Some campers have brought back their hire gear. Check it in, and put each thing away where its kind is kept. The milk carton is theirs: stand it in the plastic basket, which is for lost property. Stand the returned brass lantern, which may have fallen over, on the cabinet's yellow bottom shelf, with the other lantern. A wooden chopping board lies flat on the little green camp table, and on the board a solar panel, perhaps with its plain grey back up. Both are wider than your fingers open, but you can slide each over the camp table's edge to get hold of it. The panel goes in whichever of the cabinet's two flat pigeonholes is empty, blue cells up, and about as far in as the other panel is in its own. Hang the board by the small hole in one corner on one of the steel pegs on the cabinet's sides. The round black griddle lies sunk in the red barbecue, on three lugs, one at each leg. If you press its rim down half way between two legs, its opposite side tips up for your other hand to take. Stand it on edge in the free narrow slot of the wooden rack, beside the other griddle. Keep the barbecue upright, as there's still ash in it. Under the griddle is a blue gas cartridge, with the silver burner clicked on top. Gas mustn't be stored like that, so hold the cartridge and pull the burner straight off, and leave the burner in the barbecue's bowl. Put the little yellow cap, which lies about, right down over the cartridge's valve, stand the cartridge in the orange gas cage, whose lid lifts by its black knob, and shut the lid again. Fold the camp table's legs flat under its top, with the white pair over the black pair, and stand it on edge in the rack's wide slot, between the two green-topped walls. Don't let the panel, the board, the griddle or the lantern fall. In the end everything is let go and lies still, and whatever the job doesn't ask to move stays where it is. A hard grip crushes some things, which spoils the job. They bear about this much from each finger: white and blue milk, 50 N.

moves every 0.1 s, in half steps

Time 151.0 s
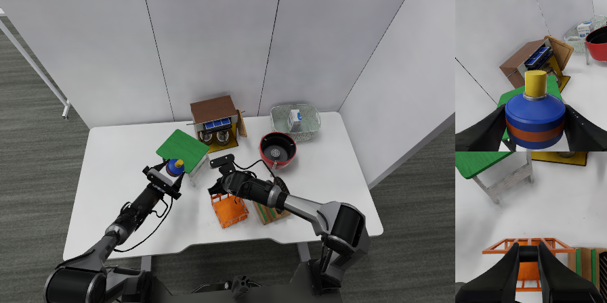C560 R496713343481587545592499540018 L455705352544526586574544449058

R489494532
R491498527
R491500524503502501500
R492500526
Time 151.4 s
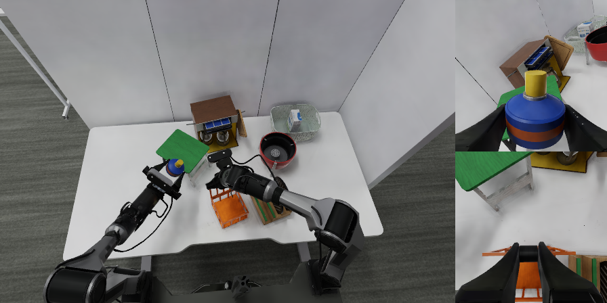C560 R495713347481587545592499540018 L455705352544526586574544449058

R491500524
R491500524
R491500524
R493502523
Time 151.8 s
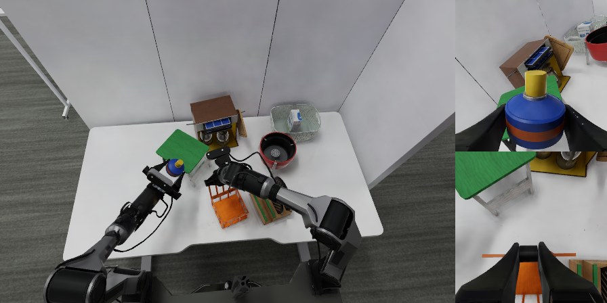C560 R493713350481587545592499540018 L455705352544526586574544449058

R494500518
R497500514
R499500510
R498498508
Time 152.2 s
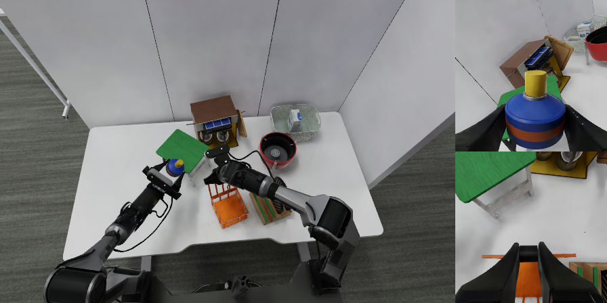C560 R493713351481587545592499540018 L455705352544526586574544449058

R498498508
R500498507
R500498504
R500498504
hold
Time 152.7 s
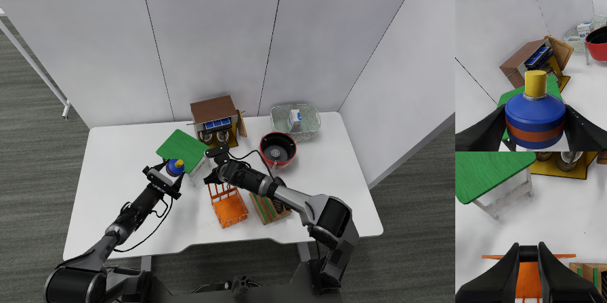C560 R493713351481587545592499540018 L455705352544526586574544449058

hold
hold
hold
R500498500503498501517
R500498500503500501517
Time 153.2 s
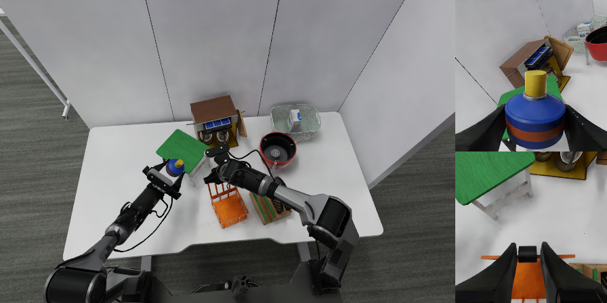C560 R493713352481587546592499540028 L455705352544526586574544449058

R500500500501500502510
hold
R498500497
R498500497
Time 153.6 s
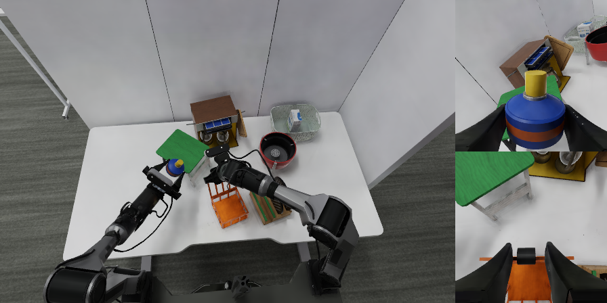C560 R493713352481587546592499540034 L455705352544526586574544449058

R498500497
R498498497
R504476484
R508452471
R501432467498492504540
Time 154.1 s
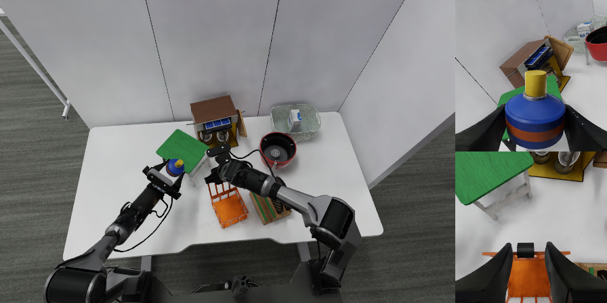C560 R494710351481586547592499540041 L455705352544526586574544449058

R488420465497482507540
R465430477496470512529
R448444487496462516511
R436460495495458519500
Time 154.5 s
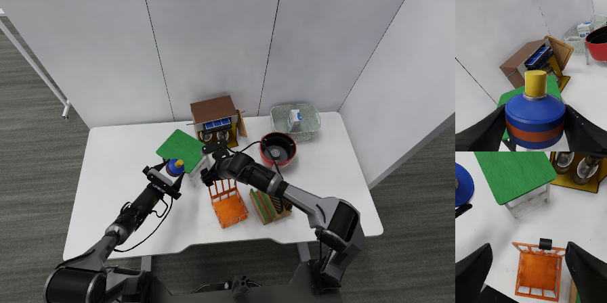C560 R488699347467585541584507554077 L455705352544526586574544449058

R431470507495458519500
R427480511496456521500
R426486510496458521500
R448490506498470515500
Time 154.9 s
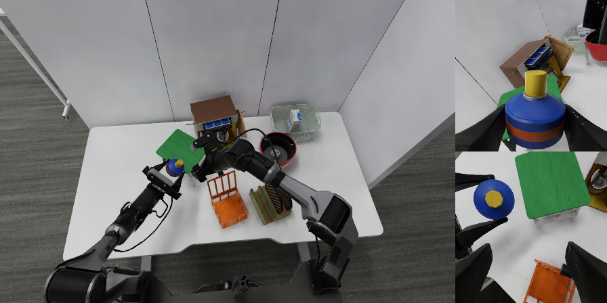C560 R477695348450582529569517571078 L455705352544526586574544449058

R452490506499474514500
R455490506499474514500
R456490508499474514500
R465494505500480512500
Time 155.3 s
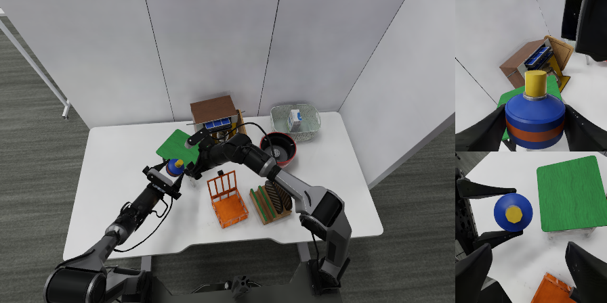C560 R471694349441578521557522579078 L455705352544526586574544449058

R472496503500484512500
R473496502499486510500
R473494505499486510500
R474494504501486509500
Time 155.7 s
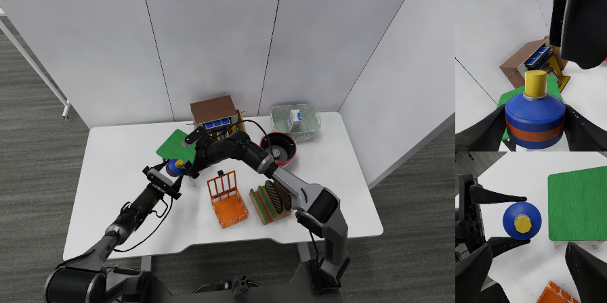C560 R467693350435574516549525583078 L455705352544526586574544449058

R476496503501486509500
R478498502501486509500
R482498501500490507500
R488498503499494505500
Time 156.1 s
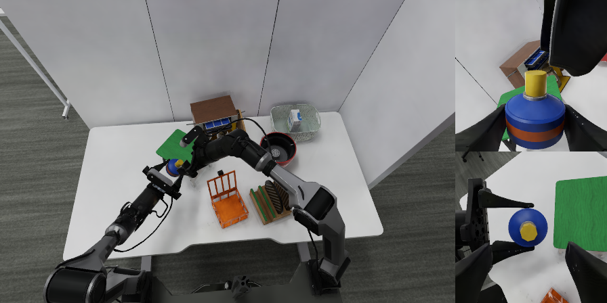C560 R465693350432572513544526586078 L455705352544526586574544449058

R492498502
R494500501
R494500501
R495500503
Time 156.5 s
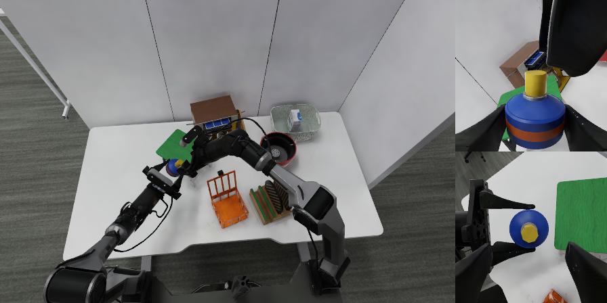C560 R464693350432572512544527586078 L455705352544526586574544449058

R495500503
hold
hold
hold
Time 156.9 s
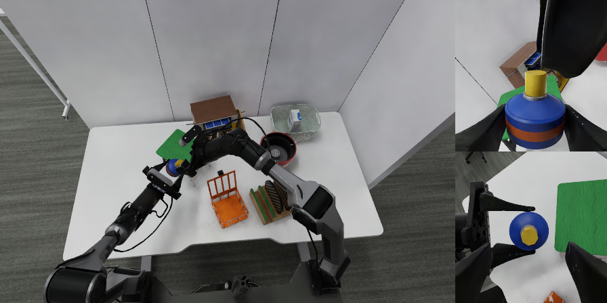C560 R464693350431571512543527586078 L455705352544526586574544449058

hold
R487512501
R475526501
R477524500
R475524501
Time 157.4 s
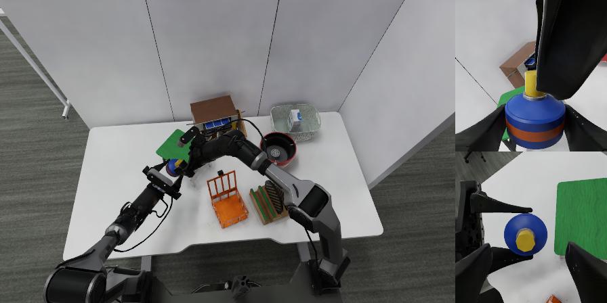C560 R462697351431572512543527586078 L455705352544526586574544449058

R474520499
R474518499
R480514498
R483510499
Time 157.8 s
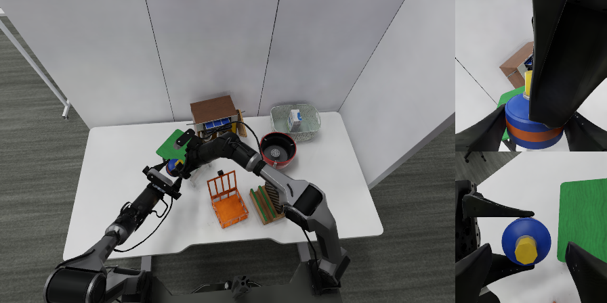C560 R458700352431572512543527586078 L455705352544526586574544449058

R484508500
R484510500499500503500
R484512500
R484512500
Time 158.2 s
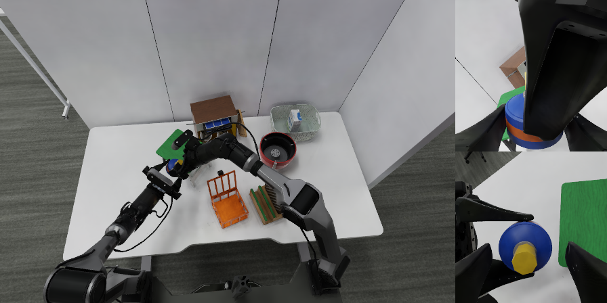C560 R457702352431571511543528586078 L455705352544526586574544449058

R486508499
R488502496
R491498496
R492498495
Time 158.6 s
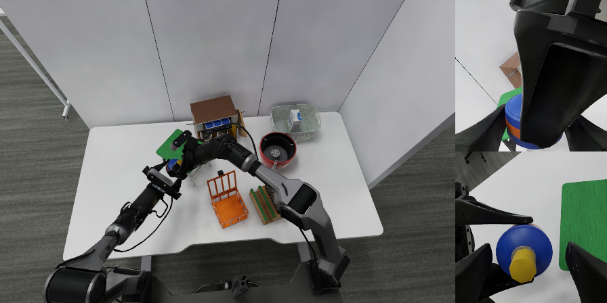C560 R455703353431571511543528586078 L455705352544526586574544449058

R495498496
R495498496500500500460
R495498496500500500460
R495498496500502500460
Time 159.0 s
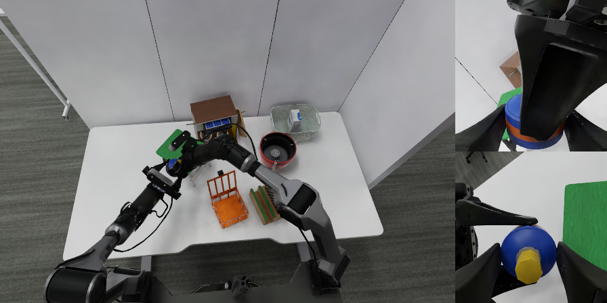C560 R455703352430571511542528586057 L455705352544526586574544449058

R500500500500502500460
R501500502500502500460
R500500500500502500460
hold
hold
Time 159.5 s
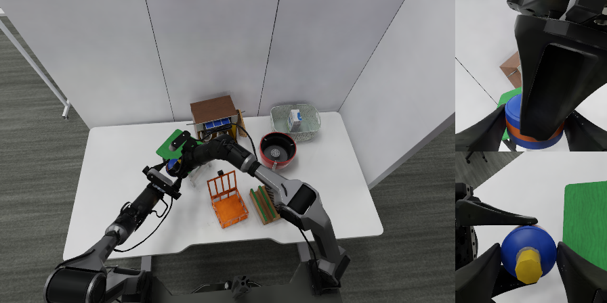C560 R455703352431571511542528586057 L455705352544526586574544449058

hold
hold
L500500500502500499523
L500500500502500499523
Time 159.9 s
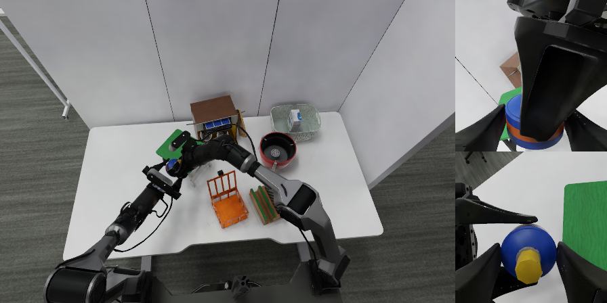C560 R455703352431571512543528585057 L455704352544525586574544450069

L500498500502500499518
hold
L500506500
L500506500
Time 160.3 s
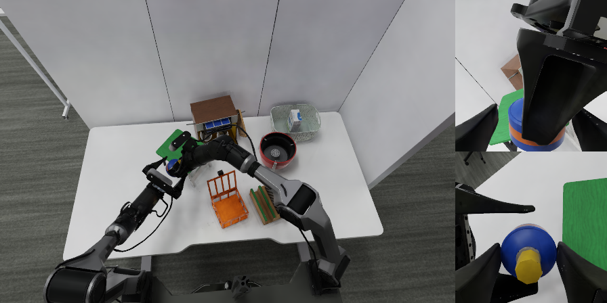C560 R455704352431571512544529585057 L455704352544524587575544450079

L499504498
L499504498
L501504497
L489498474
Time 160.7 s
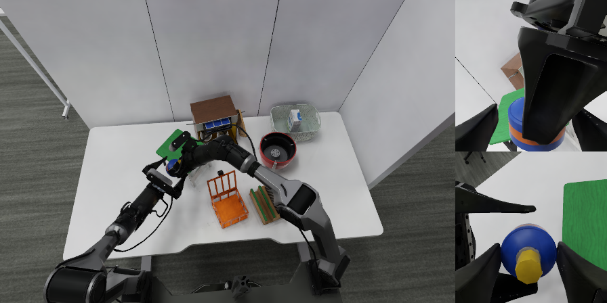C560 R455704352431571512543528586057 L455704352544525587575544450079

L474490450
L466482432
L463482424
L473490444
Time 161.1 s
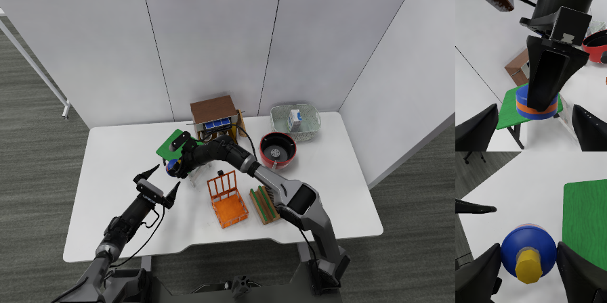C560 R455704352431571512543528586057 L450701342544523587575544450079

L472498458492486498500
L468498466488474491500
L459500476483462487500
L459502483481460484500
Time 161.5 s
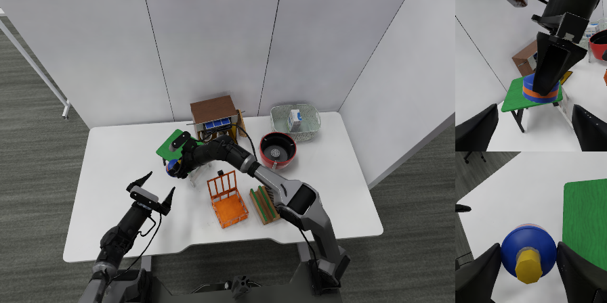C560 R455704352431571511543528586057 L446700337534527590582538458079

L457498487478458483500
L454492486477458481500
L452480482474460481500
L450476476474462481500
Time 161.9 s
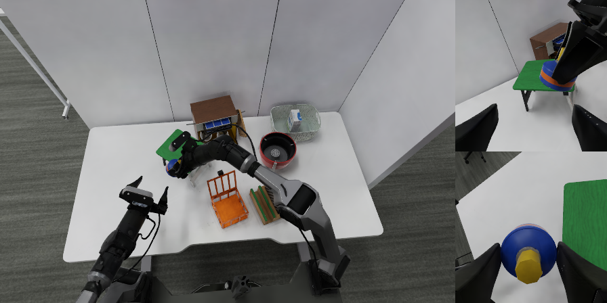C560 R455704352431571512543528586057 L439699334517536592593525473079

L450472467471466480500
L453470461470470481500
R527500486501502490490 L459470455468474482500
R553500472499506479490 L459470452468476482500
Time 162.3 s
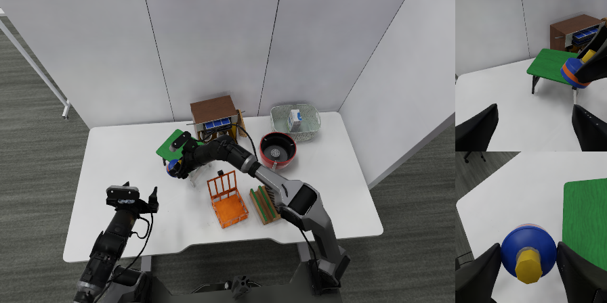C560 R456703351432573512544527586057 L432694329506549587599510487079

R552502473499506479490 L468480463477482488500
R558504469498508478490 L478482467482486490500
R567510464498510473490 L479480469482486490500
R579512457498510471490 L474476464482484490500
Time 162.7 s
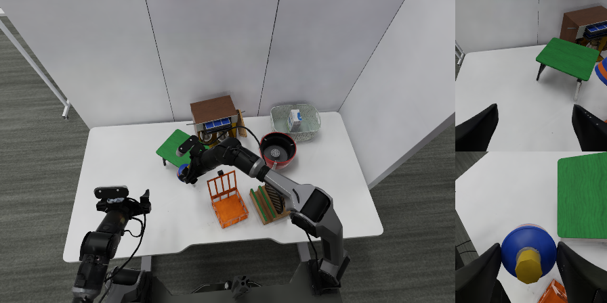C560 R466701345442580514550522584057 L427691324502559581600502497079

R560510468498508478490 L482480471488490491500
R561512470498510478490 L493490481493496497500
R568514466497512476490 L498494489
R581516460498516473490 L499492494
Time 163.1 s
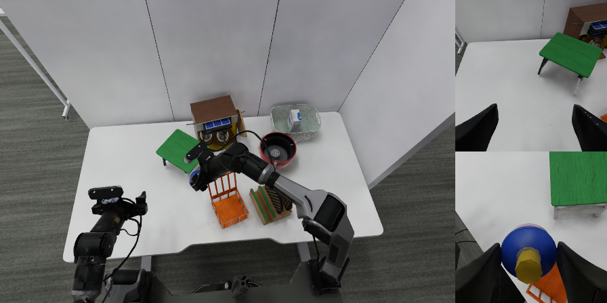C560 R477701339452586516556517581057 L426690321501563578600499499079

R562514472498512478490 L499492494
R562524474498516478490 L499492494
R569534475497520476490 L497494495
R573540474496522474490 L498496497
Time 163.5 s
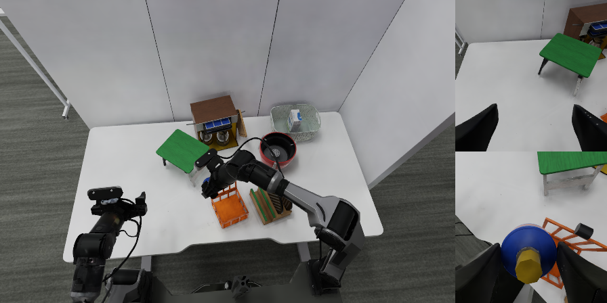C560 R487703334463591518565511575057 L426689321501562578600499500079

R571554482496530474490
R566566490496536474490
R546554495497528480490
R537558503500532484490
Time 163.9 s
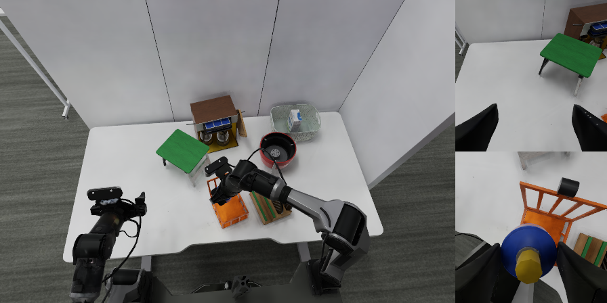C560 R496711332477595520577505563057 L426689321500562578600500500079

R531566509499536487490
R526582512500540488490
R518584515499536491490
R513582513499528491490
